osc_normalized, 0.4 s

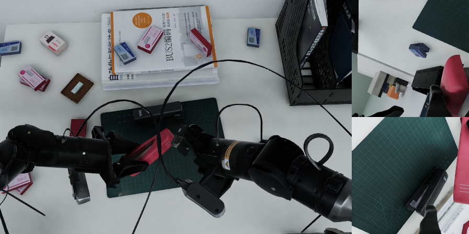R 196 -43 201, 36 50 -79, 40 68 61, 56. L 201 57 145, 5 -81 -58, 89 31 -35, 41. Camera -3 -10 854, 38 -2 -93, -3 -100 0

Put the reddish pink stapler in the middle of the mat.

[0.000, 0.000, 0.000, 0.000, 0.000, 0.000, -0.08, -0.041, -0.085, 0.011, -0.111, 0.302, 0.174, 0.40]
